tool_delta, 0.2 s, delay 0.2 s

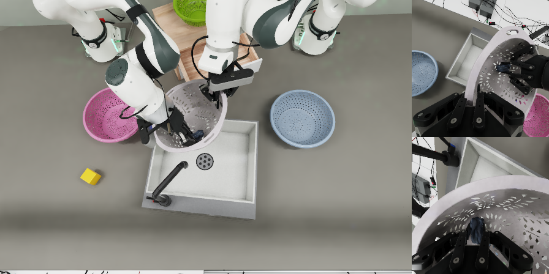R -71 779 274, 43 89 -17, -35 33 87, 33. L 20 725 379, -3 94 -34, -94 -14 -31, 16. Camera 1026, -3 94 34, 100 4 0

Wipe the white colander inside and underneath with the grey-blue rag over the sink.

R513568500498501500467 L502502497499500499484
